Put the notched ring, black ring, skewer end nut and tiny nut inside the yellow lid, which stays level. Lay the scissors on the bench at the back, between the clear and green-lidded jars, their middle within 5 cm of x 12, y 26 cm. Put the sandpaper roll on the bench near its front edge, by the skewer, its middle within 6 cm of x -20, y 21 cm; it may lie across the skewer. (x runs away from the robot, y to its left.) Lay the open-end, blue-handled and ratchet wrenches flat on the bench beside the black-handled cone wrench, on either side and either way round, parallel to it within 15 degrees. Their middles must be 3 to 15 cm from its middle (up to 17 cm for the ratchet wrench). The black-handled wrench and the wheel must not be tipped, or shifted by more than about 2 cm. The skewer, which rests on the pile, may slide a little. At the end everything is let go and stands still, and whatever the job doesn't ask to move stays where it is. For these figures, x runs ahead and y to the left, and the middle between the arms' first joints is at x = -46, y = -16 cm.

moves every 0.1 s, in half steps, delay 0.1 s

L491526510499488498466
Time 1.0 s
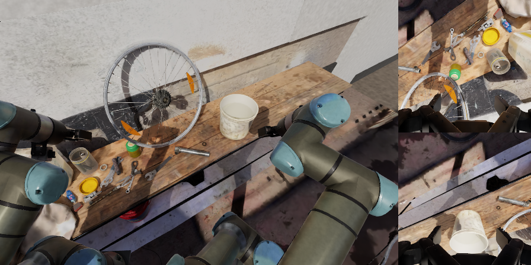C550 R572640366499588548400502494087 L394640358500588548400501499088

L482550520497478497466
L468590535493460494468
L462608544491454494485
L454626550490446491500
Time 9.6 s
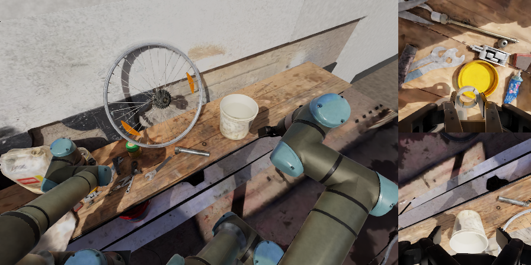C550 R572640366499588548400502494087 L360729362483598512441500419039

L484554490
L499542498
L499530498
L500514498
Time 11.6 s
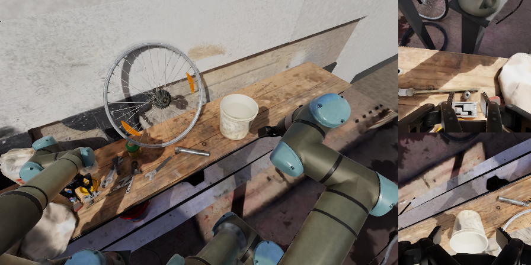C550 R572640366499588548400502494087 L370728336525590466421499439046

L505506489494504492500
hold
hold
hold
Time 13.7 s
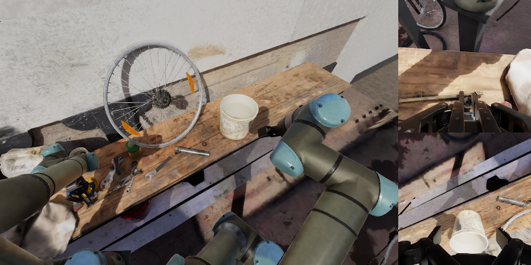C550 R572640366499588548400502494087 L371740333529587460419500441014

L497464503
L498458501
L500448502
L500446502
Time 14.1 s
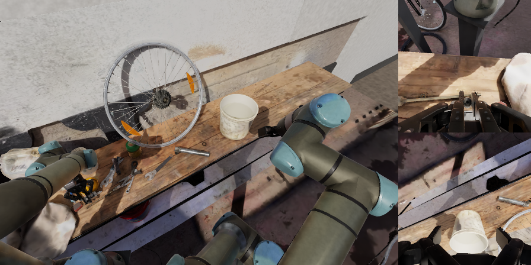C550 R572640366499588548400502494087 L371734334529587460419500441014

L500462502
L500482502
hold
hold
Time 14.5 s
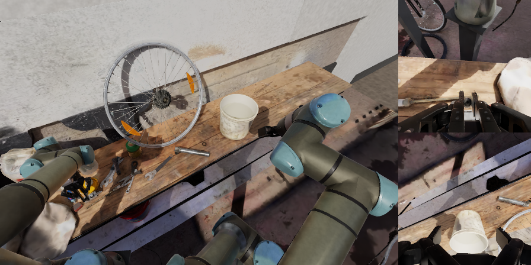C550 R572640366499588548400502494087 L371728334529587461419500441014

L498496526510500509490
L494494550519500515490
L492494582531500524490
L489494594537500526490
L491512593533500523490
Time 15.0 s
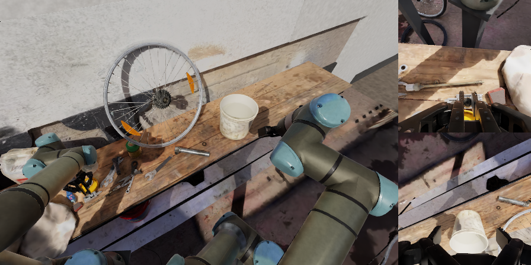C550 R572640366499588548400502494087 L369727346518595475419500441014

L491528576525500517490
L497546545510500509490
L498550522
L501542504
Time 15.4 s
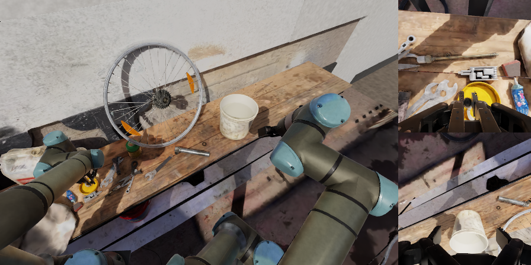C550 R572640366499588548400502494087 L368732356511598486419500441014

L500532500
L500516498
L500508498
hold
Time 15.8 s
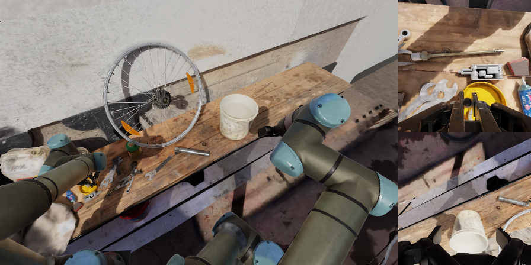C550 R572640366499588548400502494087 L368737357510598486419500441014

hold
L500502500500500500514
L500502500500500500508
L500480498500500500508
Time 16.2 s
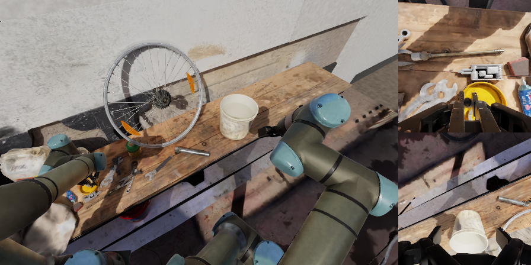C550 R572640366499588548400502494087 L368737357510598486419500441023

L502456499
L526436486503498503500
L550432473509494506500
L577460456514492510500
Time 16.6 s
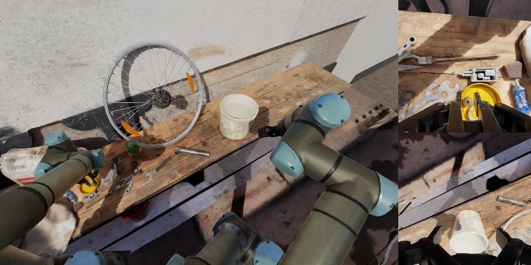C550 R572640366499588548400502494087 L371730355510599487419500441022

L587486450515490512500
L582514453514492512500
L570518460512492511500
L548524473509494506500
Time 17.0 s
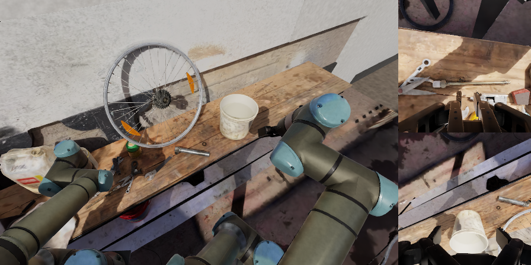C550 R572640366499588548400502494087 L385727347503600496423500436022

L536522480507496506500
L517514492
L507506496
hold
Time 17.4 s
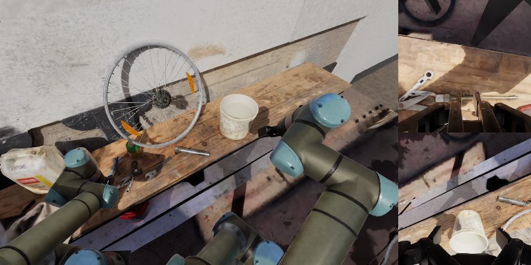C550 R572640366499588548400502494087 L391731343500600500424500435022

hold
L502520500
L502538500
L502554500
L500554500
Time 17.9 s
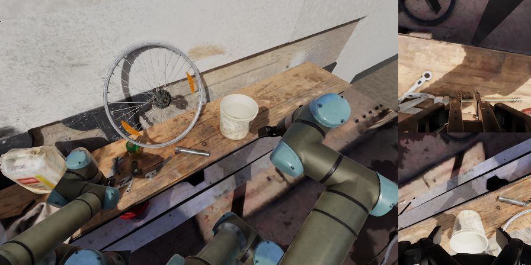C550 R572640366499588548400502494087 L391736343500600500424500435022

L500544502
L498530501
L497514503
L498506500
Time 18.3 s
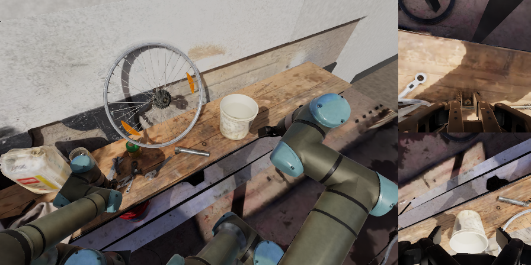C550 R572640366499588548400502494087 L391742344500600500424500435022

hold
hold
hold
hold
L500500500500500500477
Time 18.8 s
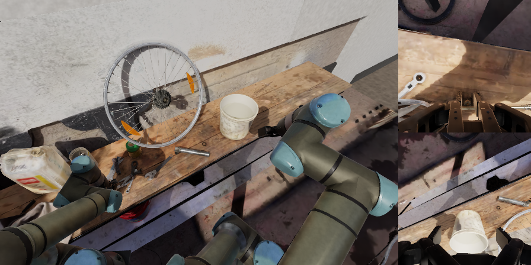C550 R572640366499588548400502494087 L391742344500600500424500435022

L500500500500500500477
L500500500500500500479
L500500500500500500491
L503498495500500500491
